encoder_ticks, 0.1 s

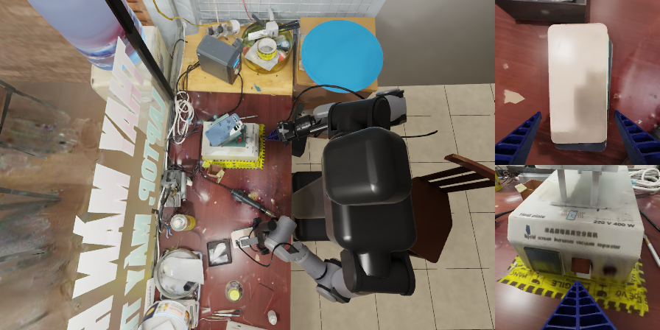R joints 45 -27 3 -110 36 -16 -37, 221 -312 53, 89 15 -42, 17 -99 0, 0. L joints -7 19 -31 -124 1 100 40, 287 146 45, 33 7 -94, 21 -98 0, 88. Camera 322 78 1220, 0 -22 -98, -100 2 0
2565,1745,2084,799,2452,1872,1632,0,1963,2262,1691,640,2058,3191,2501,88

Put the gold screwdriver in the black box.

2565,1745,2084,799,2452,1872,1632,0,1988,2337,1754,581,2111,3178,2548,89
